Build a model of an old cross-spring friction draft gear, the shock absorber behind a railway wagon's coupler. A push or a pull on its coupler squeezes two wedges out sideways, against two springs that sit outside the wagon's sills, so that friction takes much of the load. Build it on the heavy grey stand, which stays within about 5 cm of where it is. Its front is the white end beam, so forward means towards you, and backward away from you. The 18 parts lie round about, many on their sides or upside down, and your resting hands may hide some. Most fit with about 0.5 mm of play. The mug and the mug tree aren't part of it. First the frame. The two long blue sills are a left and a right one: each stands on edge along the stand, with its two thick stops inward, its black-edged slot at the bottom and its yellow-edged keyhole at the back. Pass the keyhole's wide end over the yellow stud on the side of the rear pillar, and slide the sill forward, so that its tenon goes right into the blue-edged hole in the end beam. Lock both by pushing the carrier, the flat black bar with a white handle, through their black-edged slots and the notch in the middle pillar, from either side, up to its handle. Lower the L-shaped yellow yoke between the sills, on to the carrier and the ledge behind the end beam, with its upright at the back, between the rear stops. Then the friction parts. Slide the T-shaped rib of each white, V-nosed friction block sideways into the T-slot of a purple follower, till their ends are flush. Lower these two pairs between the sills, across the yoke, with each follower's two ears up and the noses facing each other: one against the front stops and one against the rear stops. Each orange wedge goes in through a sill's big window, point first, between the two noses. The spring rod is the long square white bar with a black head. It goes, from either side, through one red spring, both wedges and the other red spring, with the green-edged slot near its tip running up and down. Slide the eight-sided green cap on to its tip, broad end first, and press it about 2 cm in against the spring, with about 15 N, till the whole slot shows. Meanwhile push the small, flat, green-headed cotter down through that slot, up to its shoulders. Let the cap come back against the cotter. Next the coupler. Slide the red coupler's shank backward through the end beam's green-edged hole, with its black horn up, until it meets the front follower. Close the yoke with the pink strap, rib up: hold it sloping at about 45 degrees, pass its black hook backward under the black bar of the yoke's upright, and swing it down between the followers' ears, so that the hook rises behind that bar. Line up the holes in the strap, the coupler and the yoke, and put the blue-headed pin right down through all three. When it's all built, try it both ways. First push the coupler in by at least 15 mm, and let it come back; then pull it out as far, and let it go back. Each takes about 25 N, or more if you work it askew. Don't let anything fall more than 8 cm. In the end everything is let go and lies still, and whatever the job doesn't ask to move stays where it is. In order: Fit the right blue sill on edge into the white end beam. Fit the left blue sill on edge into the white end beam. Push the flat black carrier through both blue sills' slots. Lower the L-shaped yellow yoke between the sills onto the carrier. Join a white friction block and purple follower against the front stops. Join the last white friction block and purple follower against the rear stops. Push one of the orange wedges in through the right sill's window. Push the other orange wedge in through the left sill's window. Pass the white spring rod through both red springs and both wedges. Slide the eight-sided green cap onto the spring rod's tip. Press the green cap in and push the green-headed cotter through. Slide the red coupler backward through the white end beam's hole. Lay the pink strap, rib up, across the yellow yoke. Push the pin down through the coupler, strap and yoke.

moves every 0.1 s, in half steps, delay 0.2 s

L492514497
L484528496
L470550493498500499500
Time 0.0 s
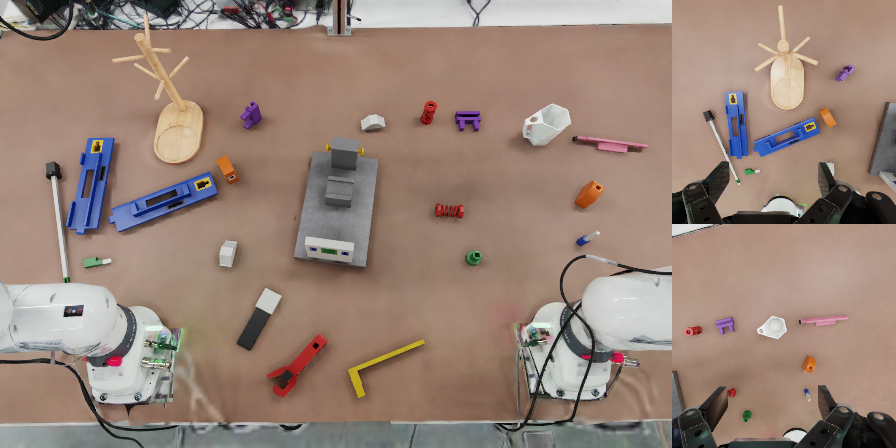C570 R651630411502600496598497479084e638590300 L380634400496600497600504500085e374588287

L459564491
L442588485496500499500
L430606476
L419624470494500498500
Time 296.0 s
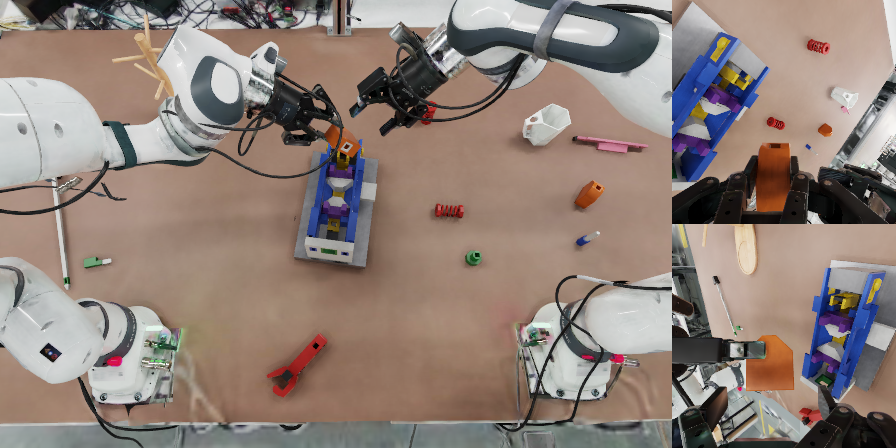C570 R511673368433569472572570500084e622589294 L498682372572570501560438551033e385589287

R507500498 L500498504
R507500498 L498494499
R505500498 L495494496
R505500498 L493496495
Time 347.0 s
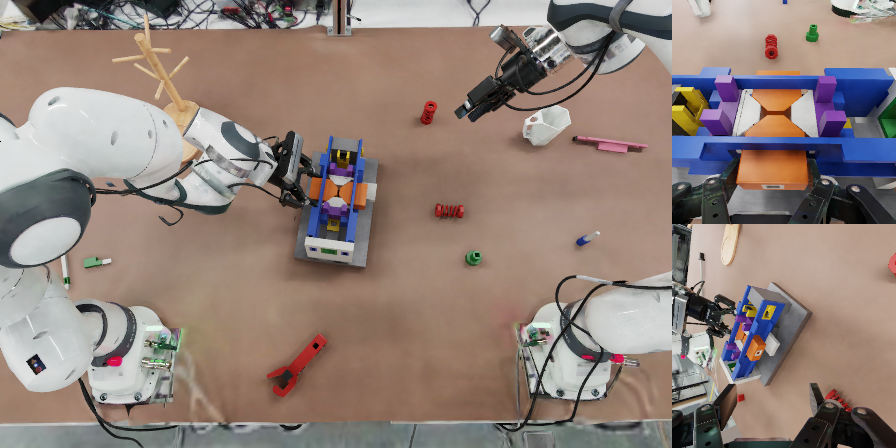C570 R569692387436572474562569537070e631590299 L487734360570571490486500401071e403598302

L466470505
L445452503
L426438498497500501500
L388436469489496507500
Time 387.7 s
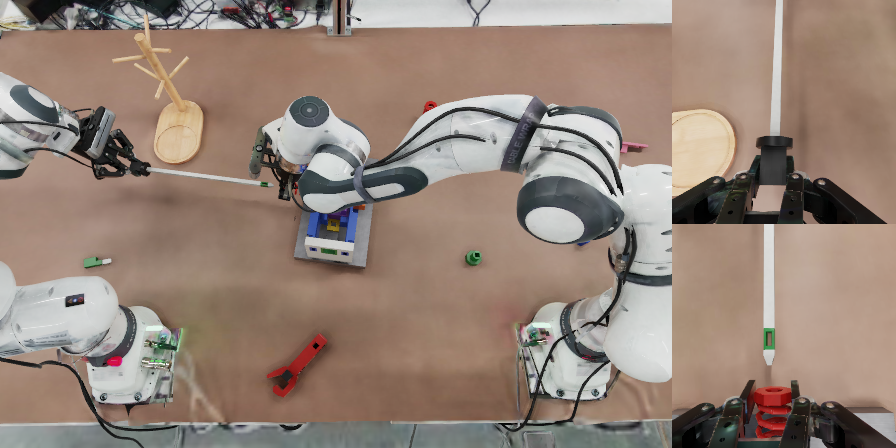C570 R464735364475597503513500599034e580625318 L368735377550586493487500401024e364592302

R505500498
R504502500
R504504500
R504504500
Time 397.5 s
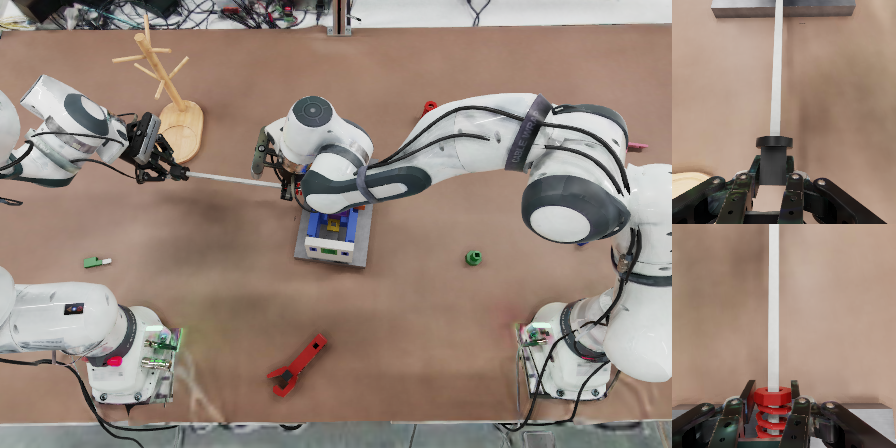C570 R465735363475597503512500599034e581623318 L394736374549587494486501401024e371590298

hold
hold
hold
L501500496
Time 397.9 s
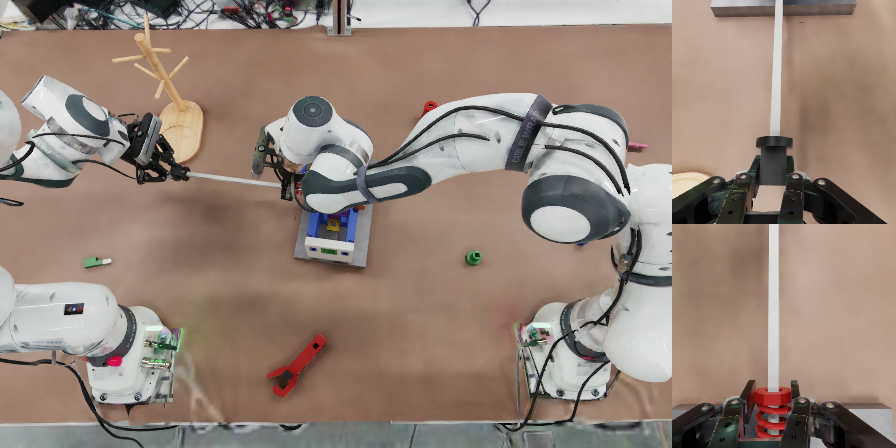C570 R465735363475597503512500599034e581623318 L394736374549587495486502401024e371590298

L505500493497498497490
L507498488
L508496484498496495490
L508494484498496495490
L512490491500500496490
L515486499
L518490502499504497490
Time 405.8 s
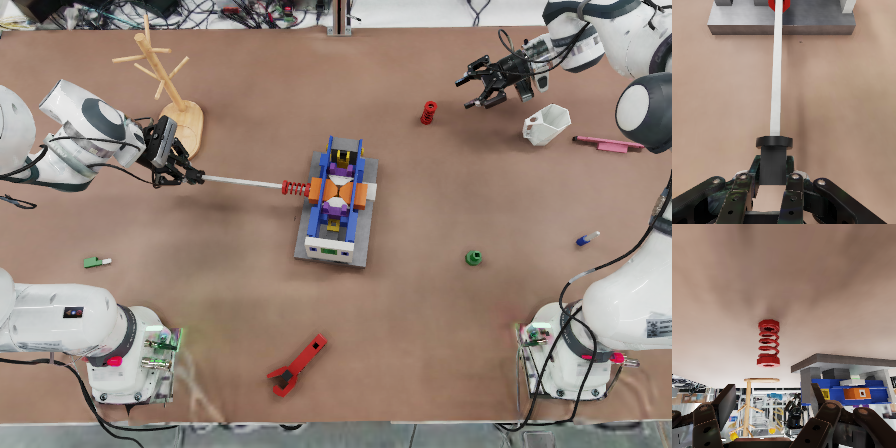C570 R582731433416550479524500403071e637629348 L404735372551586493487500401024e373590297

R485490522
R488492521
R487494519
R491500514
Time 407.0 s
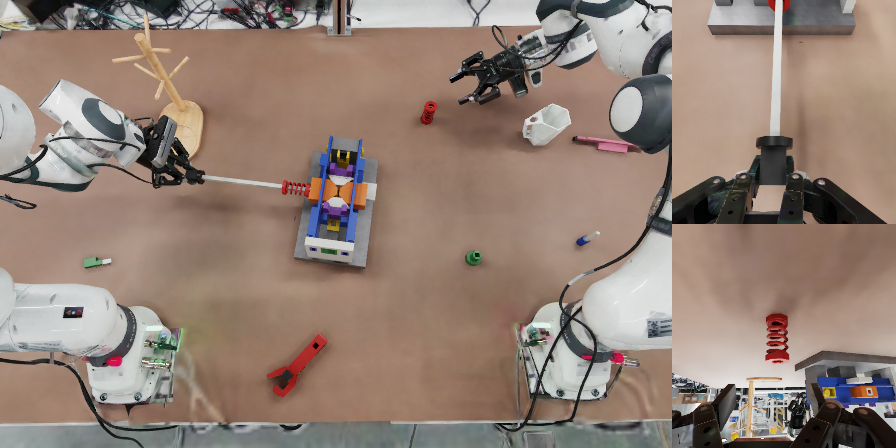C570 R578730436416550480523499403071e636630349 L404735372551586493487500401024e373590297

R501498496
R501498496
R501498496
R501498496
R501498496
R501498496
R501498496
R501498496
R501498496
R501498496
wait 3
R500502496
R487526495
R472548494501500503500
R456556492
R443558492
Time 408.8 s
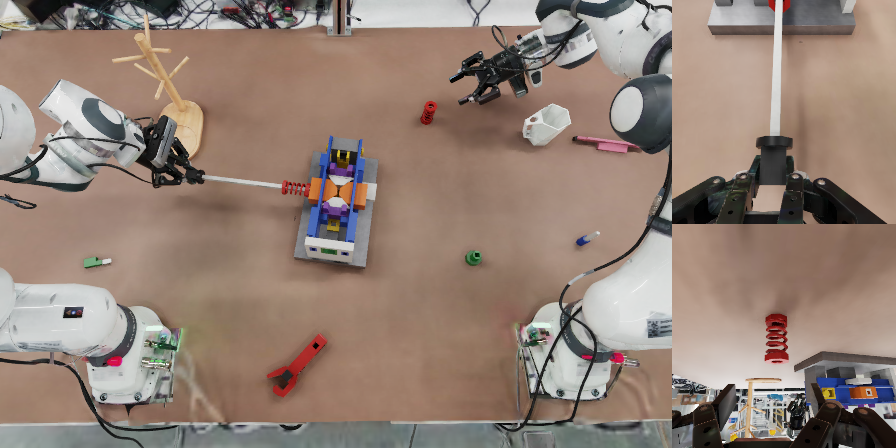C570 R578731435416551479523499403071e636630349 L404735372551586493487500401024e373590297

R444550495505498504500
R451540499505500504500
R460530504506500507500
R468522507505502508500
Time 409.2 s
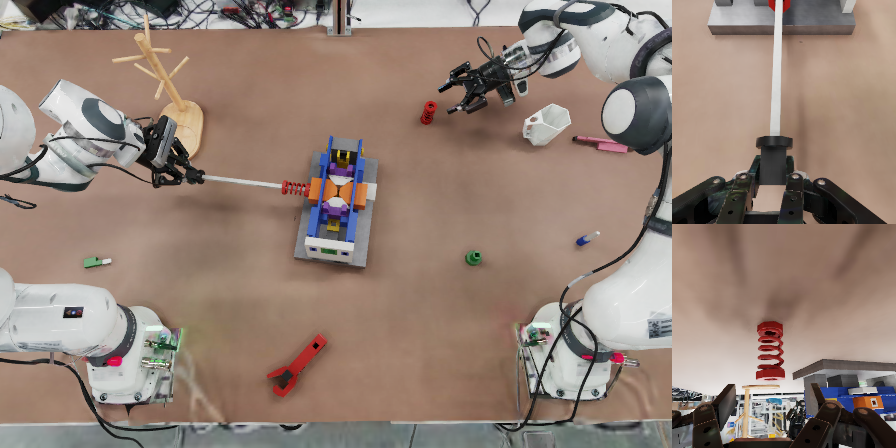C570 R571738432417552478524498403071e633632350 L404735372551586493487500401024e373590297

R473518509505502508500
R475518510505502508500
R477518511505502508500
R475518510505504508500
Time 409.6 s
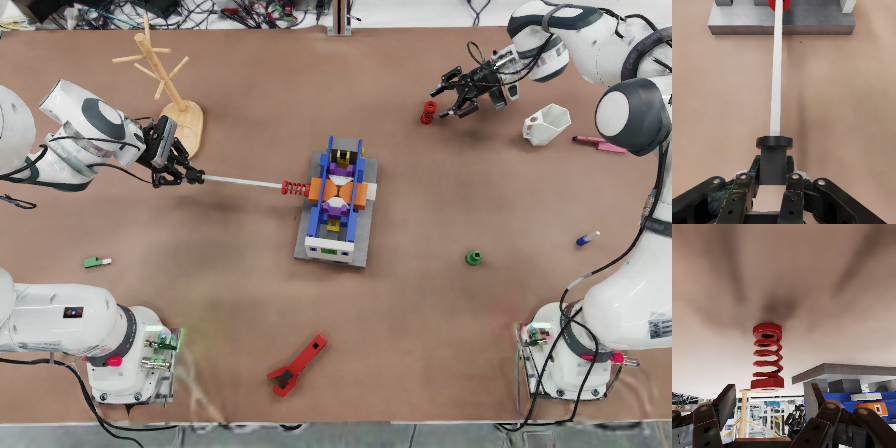C570 R566740431418552478525498403071e631633350 L404735372551586493487500401024e373590297

R477516511505504508500
R478516509505504508500
R483512511505502510495
R487510512505502510495
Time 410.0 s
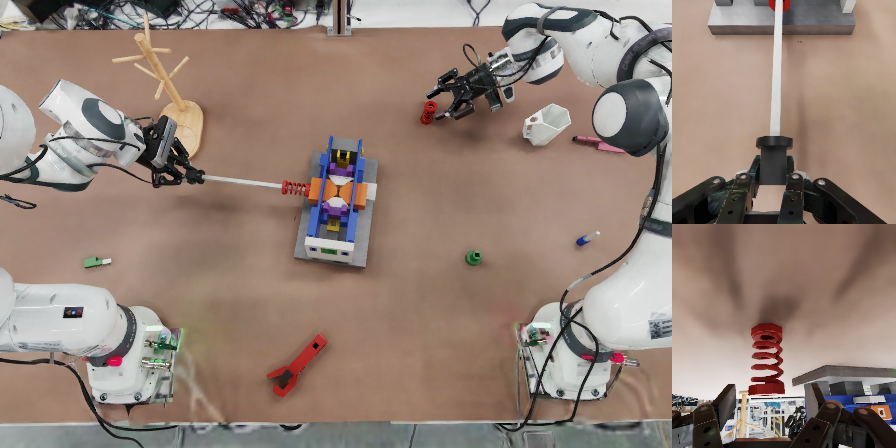C570 R564742430418553478525498403071e630634350 L404735372551586493487500401024e373590297

R489508513505502510489
R490508516505502508494
R490506516505502508489
R492506516505502508495
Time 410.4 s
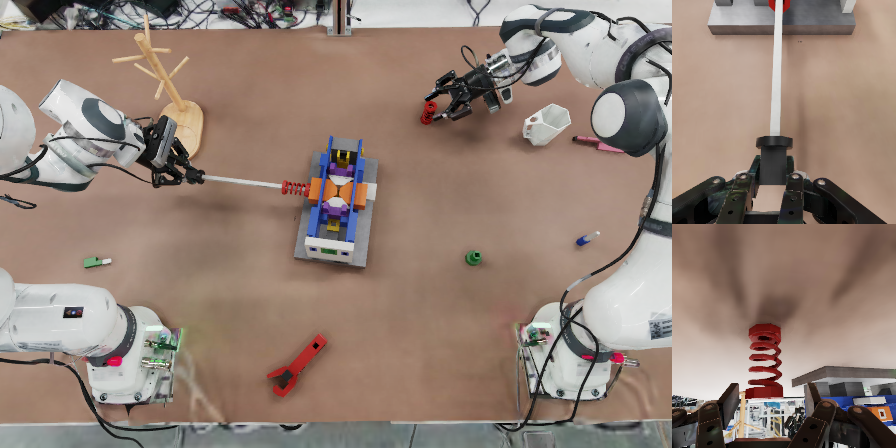C570 R563742430418553478525497403063e630634350 L404735372551586493487500401024e373590297

R494508515504502508489
R498506512502502505494
R500504511501502503460
R501500509502500501460
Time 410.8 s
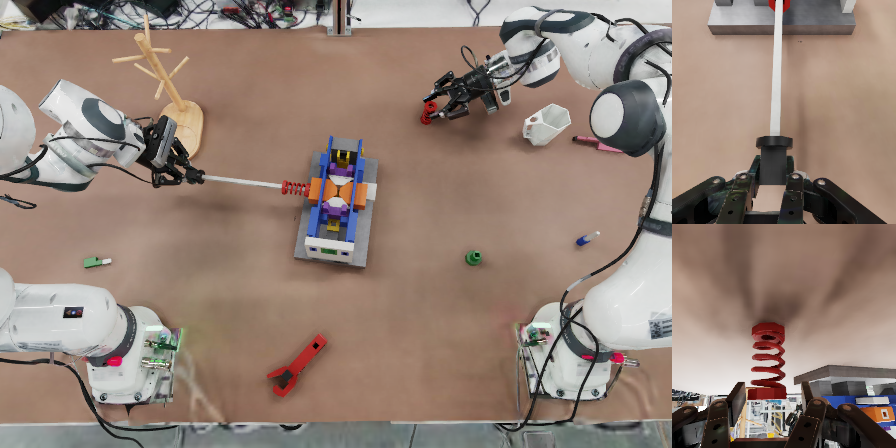C570 R562743430416550479524500403052e630635351 L404735372551586493487500401024e373590297

R504496506502500501460
R503496503500500500465
R504498500500500500466
R503498497498500499466
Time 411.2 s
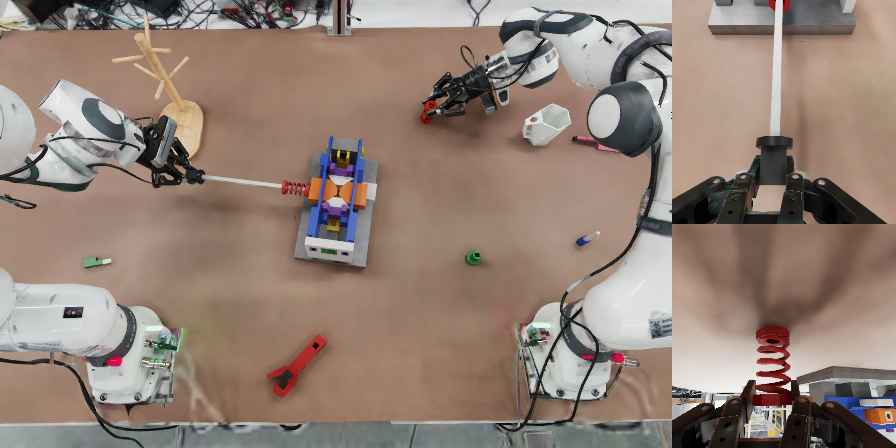C570 R562743432416550480524501403034e630636351 L404735372551586493487500401024e373590297

R503498497
R501498496
R501498496
R500498496
R500498496
R500498496
R500498496
R500498496
R500498496
R501498496
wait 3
R501482498
R501464498
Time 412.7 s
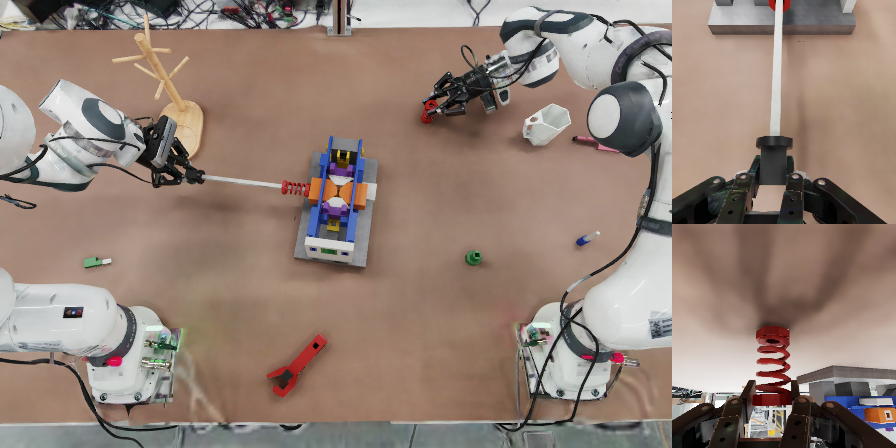C570 R562743432416550480524501403034e630636351 L404735372551586494487500401024e373590297

R501434496502498501490
R501410496506496500490
R498380471523482502490
R492362446539468504490
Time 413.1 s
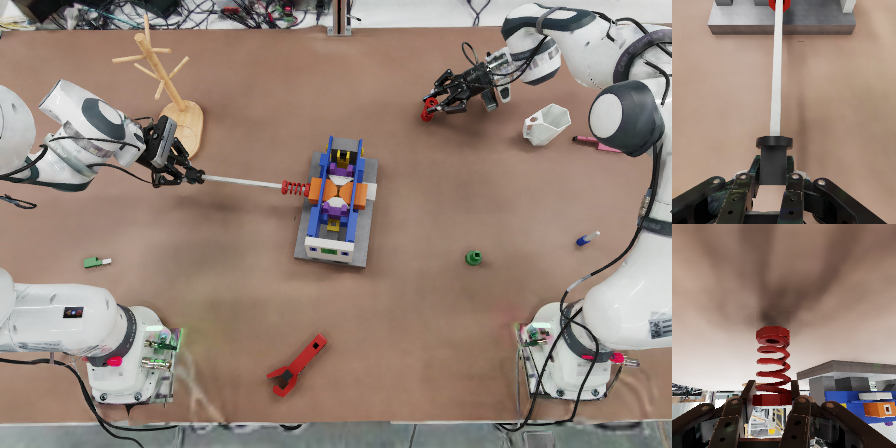C570 R561738433415549479524501403034e630632349 L404735372551586493487500401024e373590297

R486364412556452505490
R477376389567442508490
R472406373571438511490
R471432366572436512490
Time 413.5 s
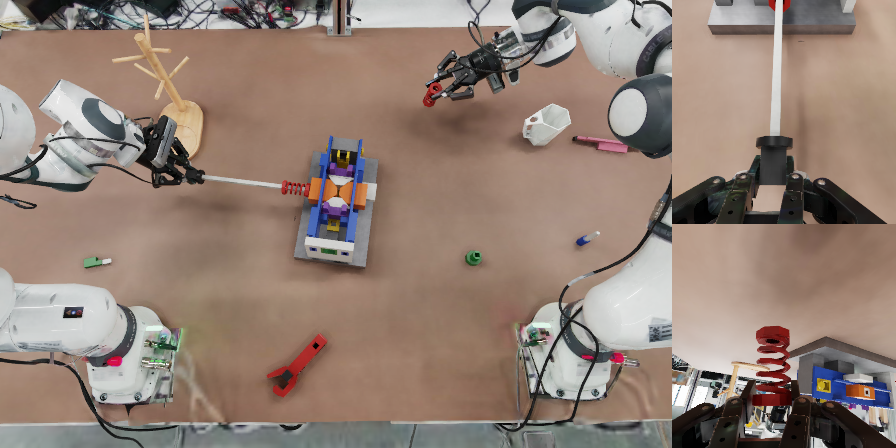C570 R560720428416550476537518409034e630623344 L404735372551586493487500401024e373590297

R472460362572434514490
R473478364573432516490
R473490371572432518490
R473498375572432520490
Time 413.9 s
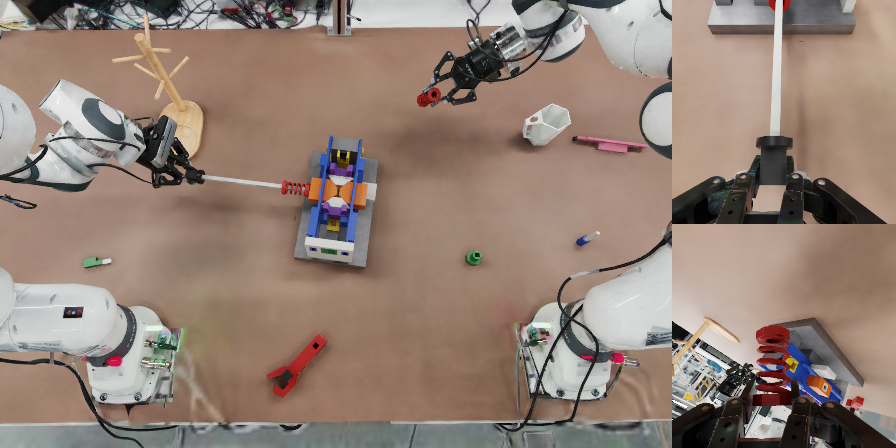C570 R553707409422552467561553441034e629609332 L404735372551586493487500401024e373590297

R471504381572434520490
R473508383571434522490
R473512383572432524490
R473516382571432526490
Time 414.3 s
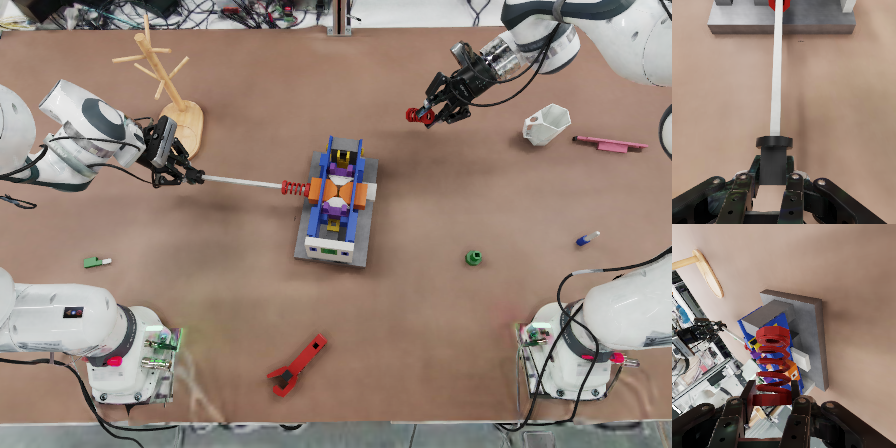C570 R549706393426553459565572477034e628603325 L404736372551586493487500401024e373590297

R472524379569430527490
R473530377568430529490
R472550374566430530490
R472566374565430532490
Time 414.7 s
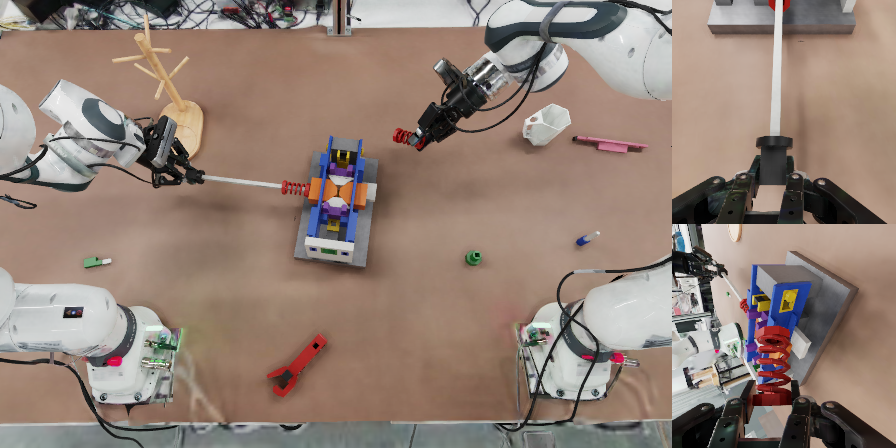C570 R543707376432555452552583521034e626599319 L404736372551586493487500401024e373590297

R472588390559436530490
R472602407552442527490
R475598442539458521490
R475594474527472514490
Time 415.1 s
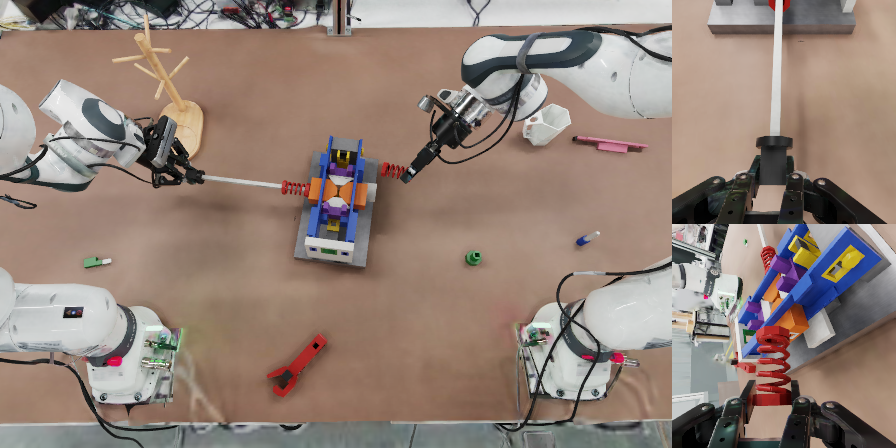C570 R538716358439558446525578557034e623598316 L404736372551586493487500401024e373590297

R478580496518484509490
R480568508512490507490
R483546513509494505490
R482526515509494505490
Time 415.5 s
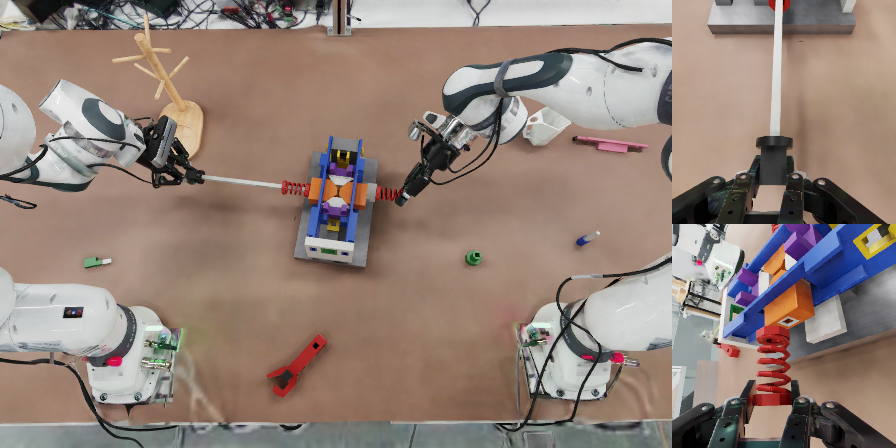C570 R536728351443561445513573567034e621600319 L404736372551586493487500401024e373590297

R484512515509496503490
R484506513509496503490
R487506512509496503490
R488506510509496503490
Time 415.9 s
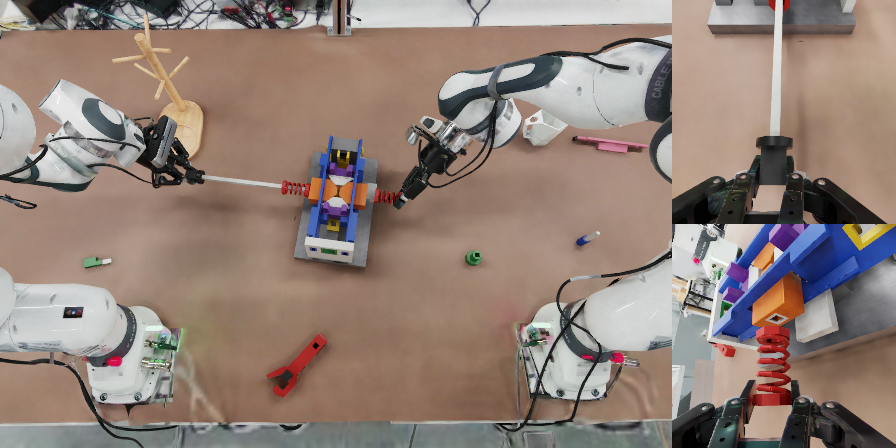C570 R535732351442560445512573567034e620602322 L404736372551586493487500401024e373590297

R489506507508496503490
R492506504506496502490
R496506500
R499506502
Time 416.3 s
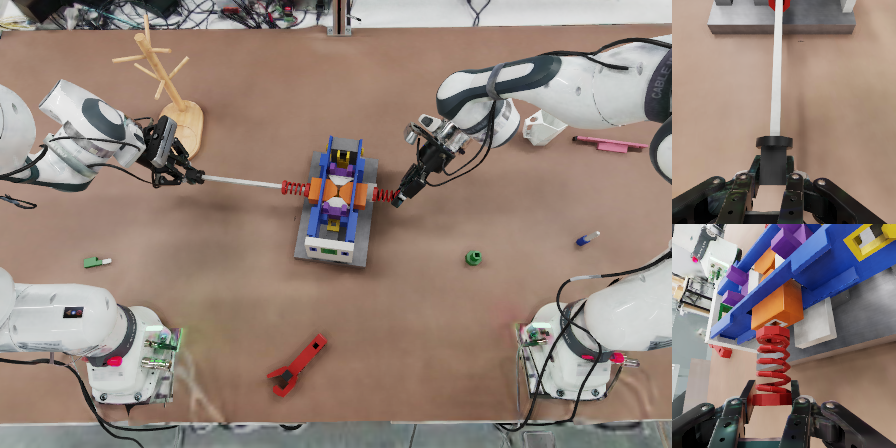C570 R534732353442561446510571570034e620602322 L404736372551586493487500401024e373590297

R502504501
hold
hold
hold
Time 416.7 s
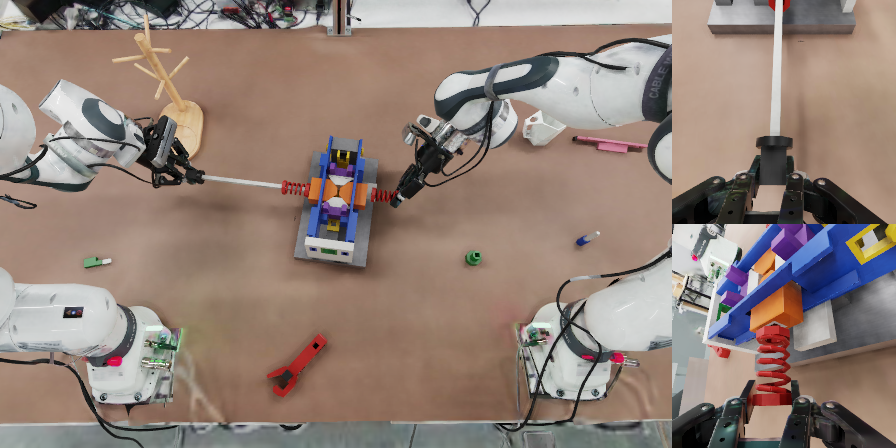C570 R533733353442562446509570570034e619603323 L404736372551586493487500401024e373590297

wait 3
R499502497
R495506496
R491508495498500499490
R486512493
R483512494
R481510495
R484506498
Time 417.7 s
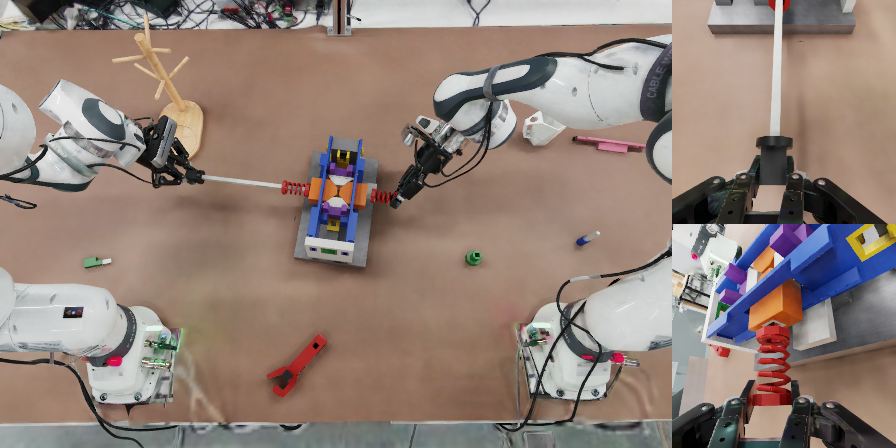C570 R533734352443562446509570570034e619603324 L404736372551586493487500401024e373590297

R487502500
R492500499
R492500499
R492500497
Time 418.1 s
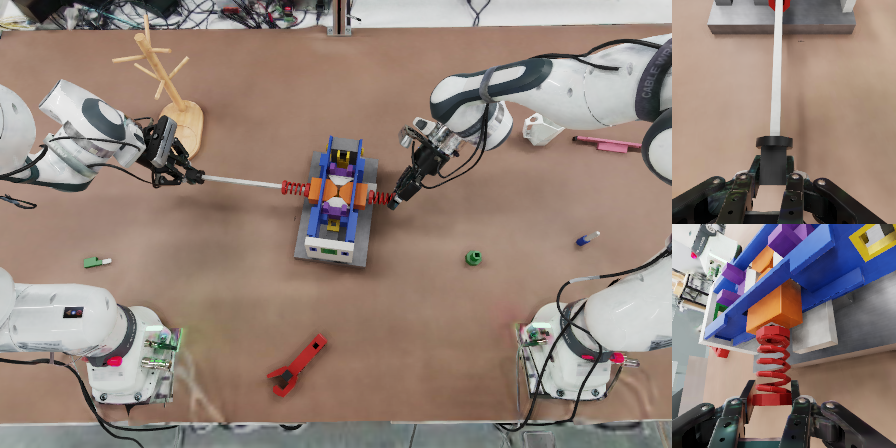C570 R532734352443561445509570570034e619604324 L404736372551586493487500401024e373590297

R492500497
R492502499
R492502499
R491500501
R491500501
R493498502
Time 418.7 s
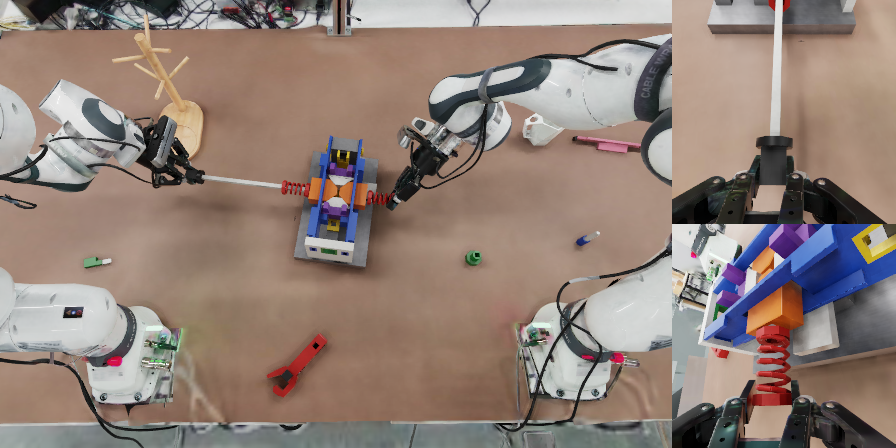C570 R531735352443562446508570571034e618604324 L404736372551586493487500401024e373590297

R493498502
R495498502
R497498501
hold
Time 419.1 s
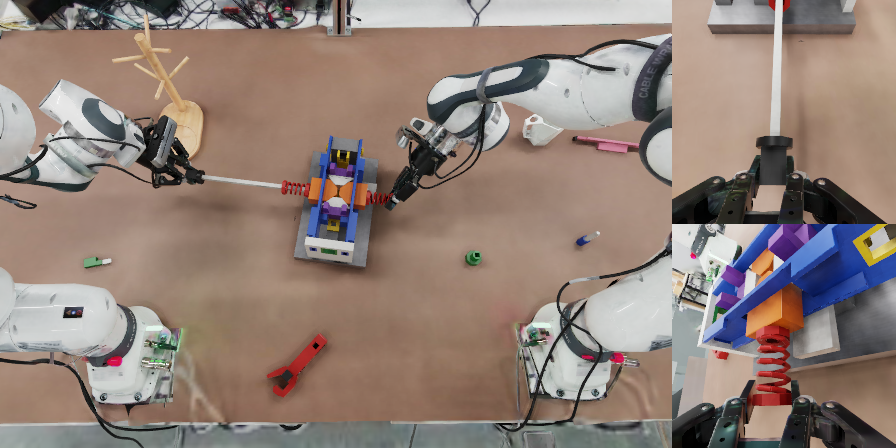C570 R530735352443562445509570571034e618605325 L404736372551586493487500401024e373590297

hold
hold
hold
hold
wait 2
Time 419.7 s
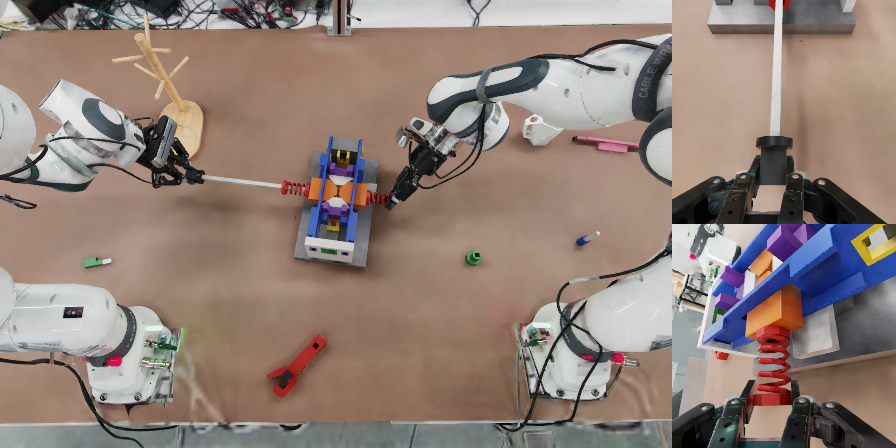C570 R530735352443562445509571570034e618605325 L404736372551586493487500401024e373590297

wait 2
L504498500
L507496498
L513494499
L518494498
L516494497
L518494496
L518494496
L518496496
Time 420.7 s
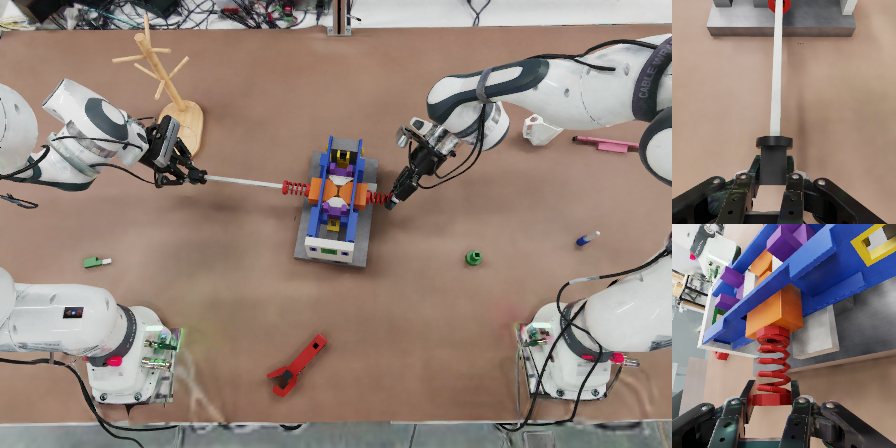C570 R530735352443562445509571570034e618605325 L406735372551586493487500401024e374590297

L520496497
L523496496
L523496496
L524496494
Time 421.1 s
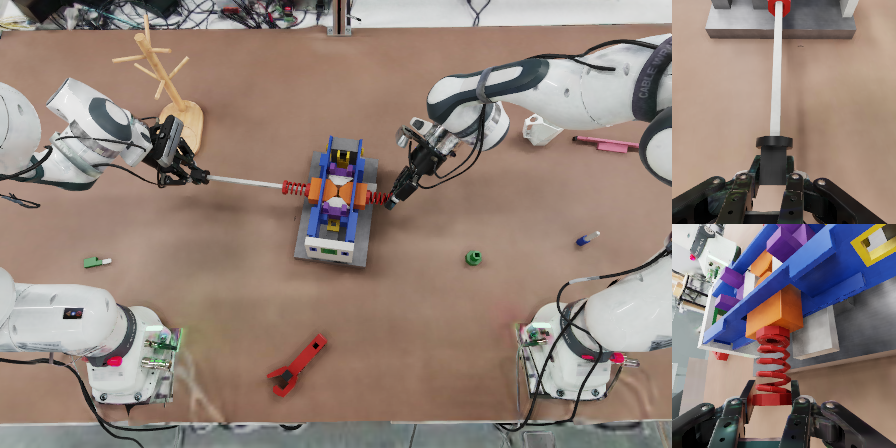C570 R530735352443562446509571570034e618605325 L408735371551586492486499401024e374590297

L525496494
L524496494
L526496493
L528496493
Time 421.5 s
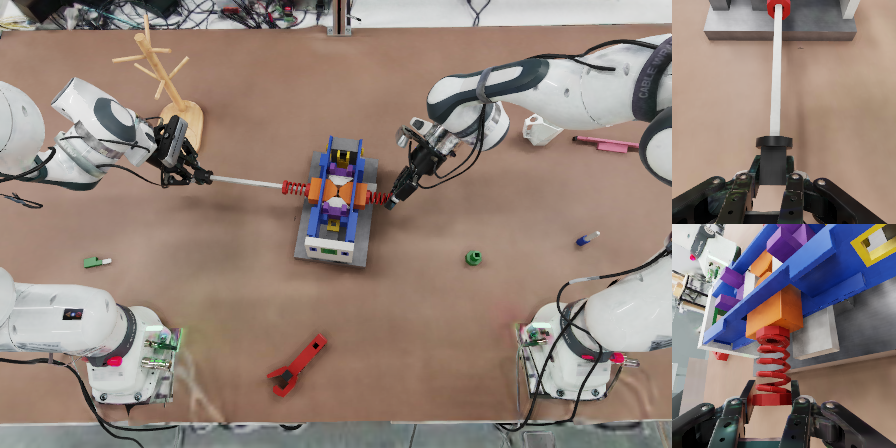C570 R530735352443562446509571570034e618605325 L410735371550586492486499401024e375590297

L528496493
L530496494
L532496493
L532496493
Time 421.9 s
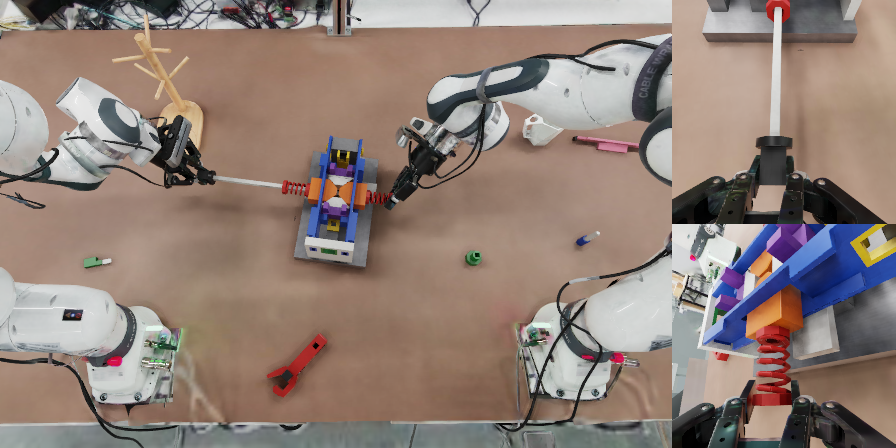C570 R530735352443561446509571570034e618605325 L412735371549587492486499401024e375590297

L536496490
L536496490
L533498491
L531498490
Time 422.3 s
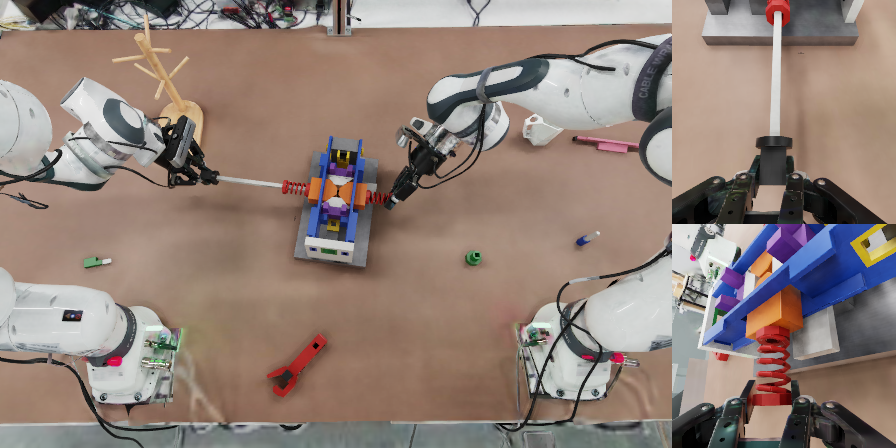C570 R530734352443561446510571570034e618605325 L414735371549587492486499401024e376590297

L531498490
L529498491
L529498491
L529498491
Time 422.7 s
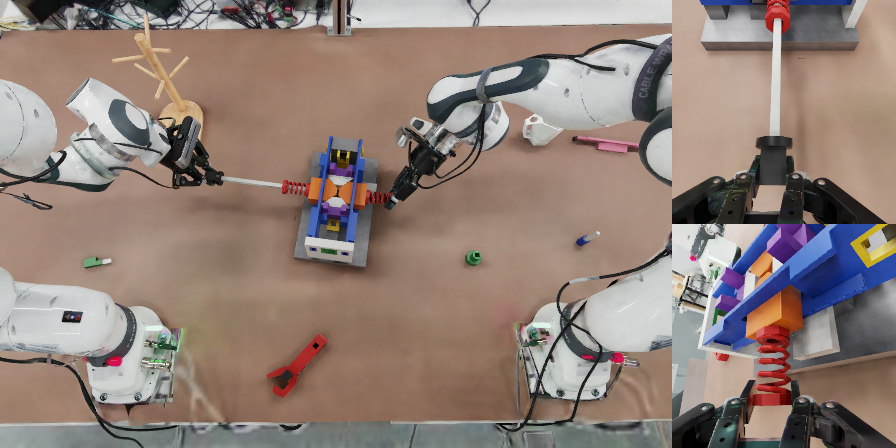C570 R530734352443561446510571570034e618605325 L417735370549587492486499401024e377590297

L529500491
L529500491
L529500491
L526500493
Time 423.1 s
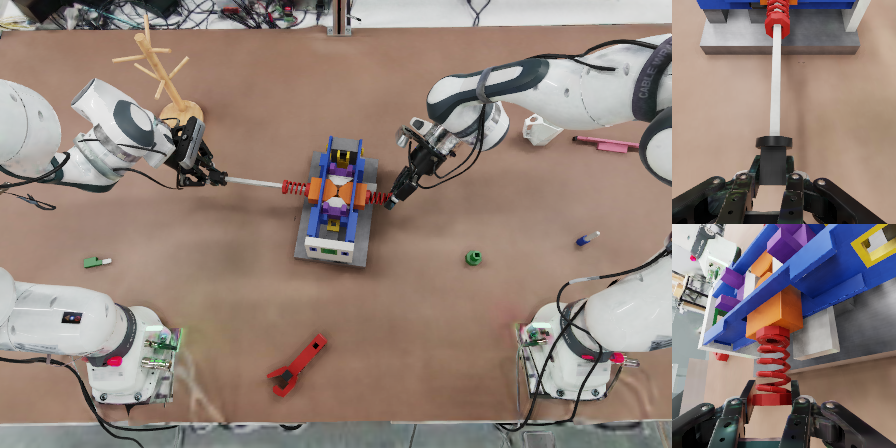C570 R530734352443561446510571570034e618605325 L420735370549587492486499401024e377590297

L529500491
L529500491
L528500493
L528502493
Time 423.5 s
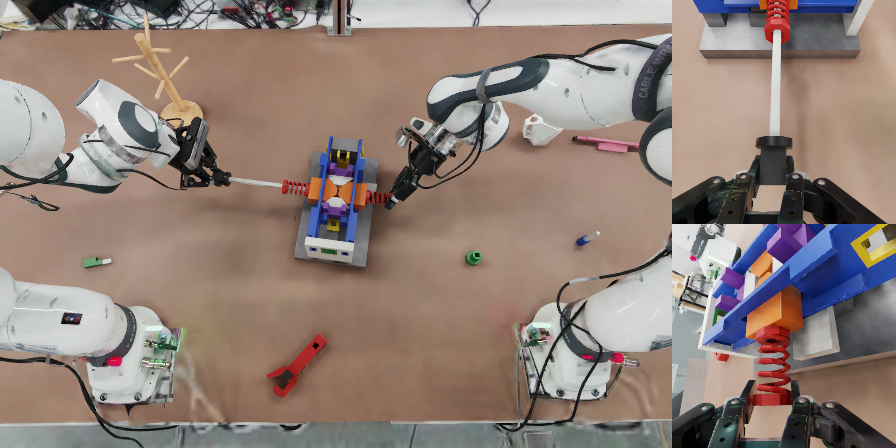C570 R530734352443561446510571570034e618605325 L422735370549587492486499401024e378590297

L530502494
L528502493
L530502494
L530502494
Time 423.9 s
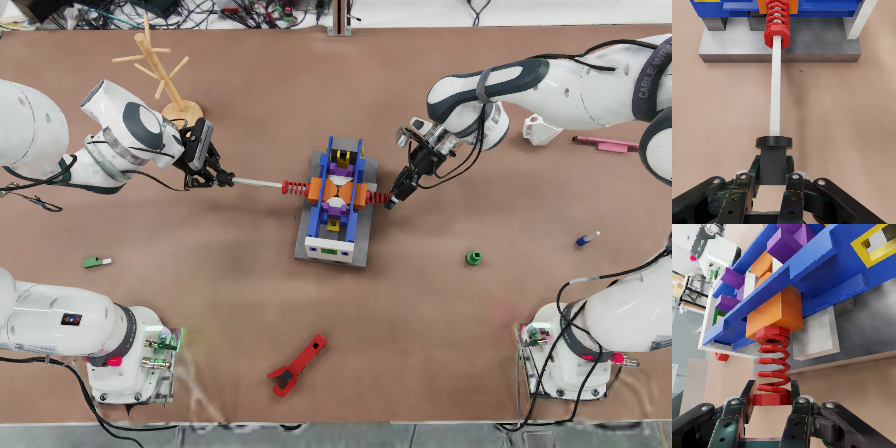C570 R530734352443561446510571570034e618605325 L425734369549587492486500401024e378590297

L528502493
L530504494
L532504495
L532504495
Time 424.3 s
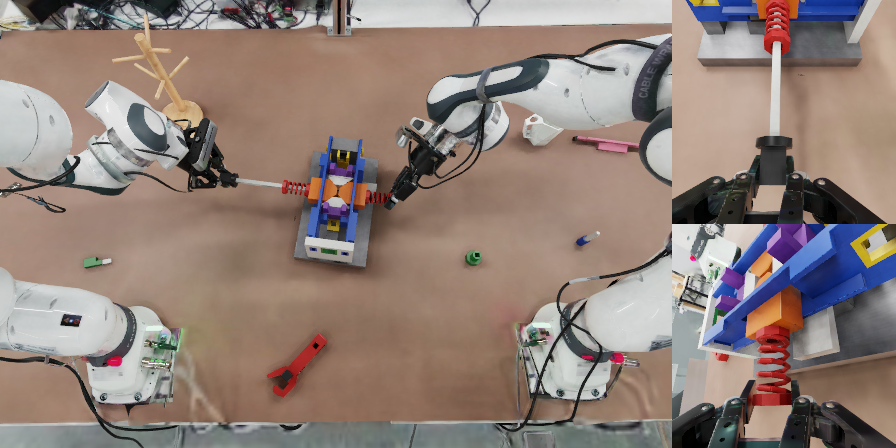C570 R530734352443561446510571570034e618605325 L427734369549587493486500401024e379590296

L532504495
L534504495
L534504495
L539504493
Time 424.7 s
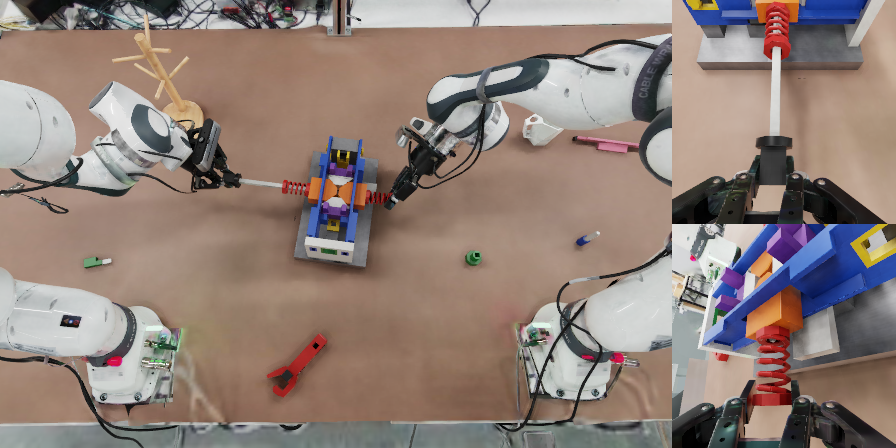C570 R530734352443561446510571570034e618605325 L429734368549587493486500401024e379590296

L543504492
L541506494
L538506495
L536506496
